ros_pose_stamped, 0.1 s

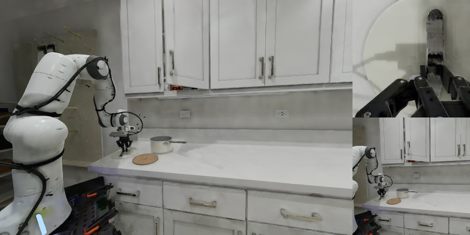R 369 401 31, 3 3 -100, -74 67 0, 22. Camera 153 -599 350, 61 79 -5, 79 -61 -2
pose: {position: {x: 0.3692, y: 0.4014, z: 0.0309}, orientation: {x: -0.404, y: 0.915, z: 0.008, w: 0.018}}
gripper: {position: 0.0218}

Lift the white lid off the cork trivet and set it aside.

pose: {position: {x: 0.3693, y: 0.4015, z: 0.0309}, orientation: {x: -0.404, y: 0.914, z: 0.007, w: 0.018}}
gripper: {position: 0.0050}
